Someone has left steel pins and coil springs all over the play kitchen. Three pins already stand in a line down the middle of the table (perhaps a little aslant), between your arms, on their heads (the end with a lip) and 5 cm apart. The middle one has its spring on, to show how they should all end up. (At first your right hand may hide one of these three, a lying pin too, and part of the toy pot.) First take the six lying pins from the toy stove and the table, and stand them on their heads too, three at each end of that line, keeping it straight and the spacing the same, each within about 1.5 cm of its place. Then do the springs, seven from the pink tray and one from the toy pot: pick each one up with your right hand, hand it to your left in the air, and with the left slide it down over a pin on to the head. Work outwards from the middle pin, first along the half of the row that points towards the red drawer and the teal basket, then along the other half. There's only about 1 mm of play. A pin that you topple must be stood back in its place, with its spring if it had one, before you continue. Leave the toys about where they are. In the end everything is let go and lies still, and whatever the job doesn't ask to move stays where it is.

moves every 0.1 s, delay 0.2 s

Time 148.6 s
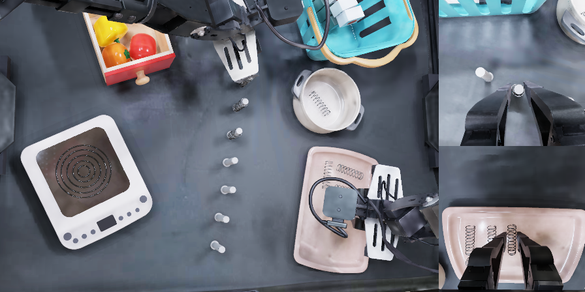C576 R601676240501600500484500401014 L551668312558580516528499404013

R499485501493493512490 L500501500500500500512
R499483503492492514490
R493484508492493517490 L501489500
R489486514493495518490 L501478499
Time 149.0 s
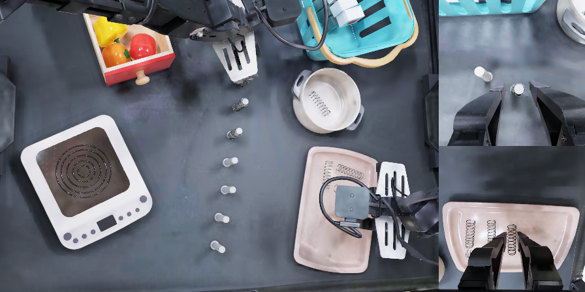C576 R600670239488599491492490401014 L551669312558580516528499404027

R483491523494497519490 L504465495501502496500
R480494527496497520490 L509455491503503491500
R479496529498498520490 L514457479503506488500
R479497528499499520490 L514466469503508488500
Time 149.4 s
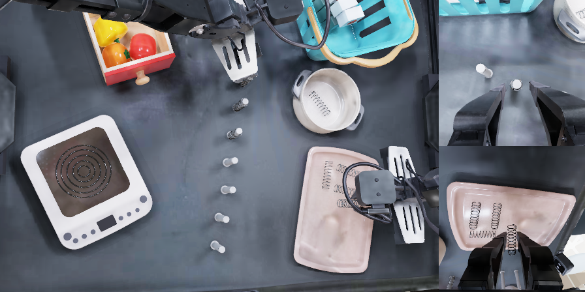C576 R595665245466592481502481402014 L551662311560579516527499404027

R486499520500499513490 L509479475502507492500
R487499520501499512490 L510482473502508490508
R486500522502499514490 L512483470503509487508
R486500521502500513490 L512484471502507488500
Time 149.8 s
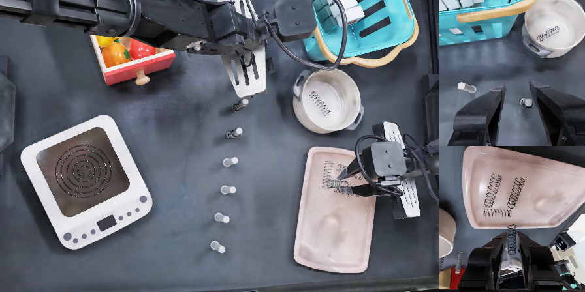C576 R588663252449583479509481402014 L555655301569572513518500402030

R486500522503500512490 L513485467503508487500
R484499523505499513490 L513483466503509485500
R486500521504499512490 L511486470503508486500
R486501521505499511490 L512485467504510486507
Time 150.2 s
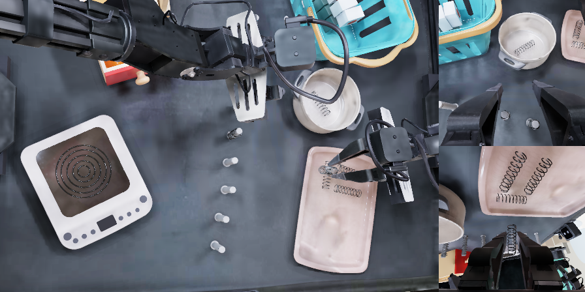C576 R582661259434573481513487402014 L560651290580560509509502400035

R485502523507499511490 L512488465505509485507
R488503520506500509490 L510491470504507487500
R489501518504502507490 L509495473504506488500
R490500516503502505490 L508498478503505490500
